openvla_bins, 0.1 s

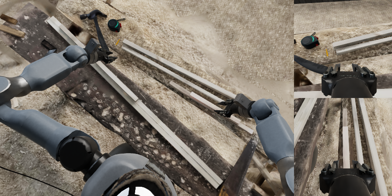R 371 51 1156, -35 1 94, 55 -81 21, 43. L -184 -237 1220, 43 -18 88, 68 71 -19, 38. Camera 1211, 0 -25 -97

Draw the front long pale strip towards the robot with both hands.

125 139 122 128 128 129 106 134 139 125 127 132 141 93
